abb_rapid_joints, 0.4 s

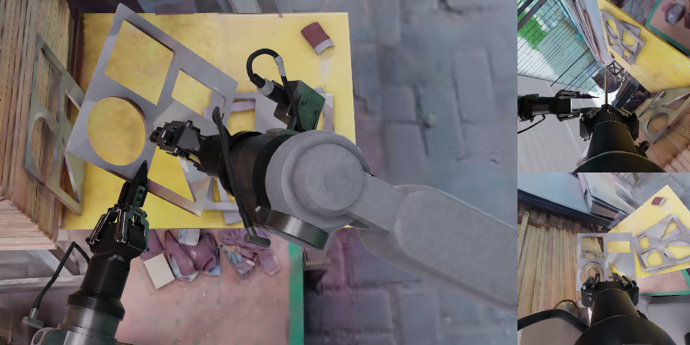R joints -12 54 -26 117 141 -1 64, 480 73 262, 44 58 -69, -20 -68 -70, 34. L joints 78 -50 2 -122 113 24 13, 457 104 236, 96 -28 0, 19 66 -73, 6. Camera 134 -30 1069, 35 -2 -94, -4 -100 0
T_ROB_R: MoveAbsJ [-12.1,54.5,-26.3,116.7,140.6,-0.9,63.7], vmax, fine, tool0;
T_ROB_R: g_MoveTo 34.2;
T_ROB_L: MoveAbsJ [78.3,-50.2,2.4,-121.6,113.0,24.3,13.0], vmax, fine, tool0;
T_ROB_L: g_MoveTo 5.8;

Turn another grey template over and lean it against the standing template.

T_ROB_R: MoveAbsJ [-12.3,54.9,-26.7,116.3,140.3,-0.6,63.6], vmax, fine, tool0;
T_ROB_R: g_MoveTo 34.9;
T_ROB_L: MoveAbsJ [79.0,-50.9,1.6,-121.4,114.9,23.6,13.3], vmax, fine, tool0;
T_ROB_L: g_MoveTo 0.0;
